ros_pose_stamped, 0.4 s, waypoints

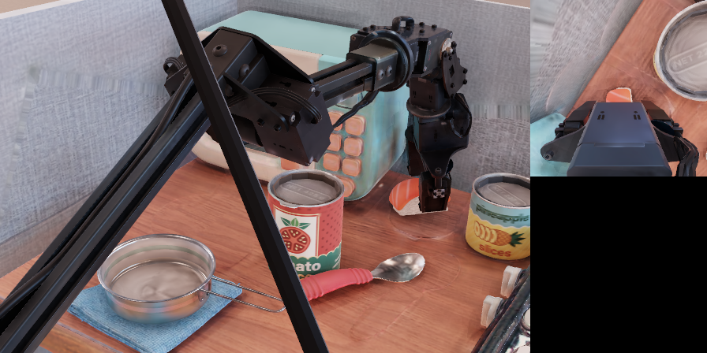R 531 -19 30, 26 1 -97, -78 -59 -22, 47. Camera -125 -269 411, 72 49 -48, 56 -83 0
pose: {position: {x: 0.5312, y: -0.0194, z: 0.0298}, orientation: {x: -0.884, y: 0.450, z: -0.113, w: 0.064}}
gripper: {position: 0.0468}

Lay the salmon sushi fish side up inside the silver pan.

pose: {position: {x: 0.5320, y: -0.0187, z: 0.0214}, orientation: {x: -0.884, y: 0.447, z: -0.116, w: 0.066}}
gripper: {position: 0.0035}
